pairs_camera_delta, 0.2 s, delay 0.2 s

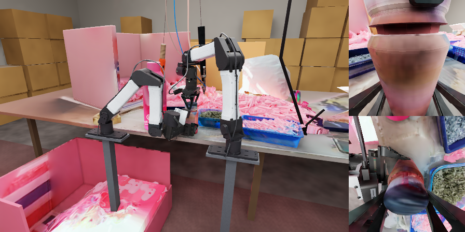R 87 -56 1079, 2 94 33, 41 -31 86, 65. L 83 45 1108, 59 -19 78, 80 19 -56, 80. Camera 447, 0 -95 -32

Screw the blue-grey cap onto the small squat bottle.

R: position x=+0 y=+8 z=+1 rotation rx=+0.2 ry=+55.4 rz=+19.6 grip=-4 | L: position x=+0 y=+0 z=+0 grip=-41
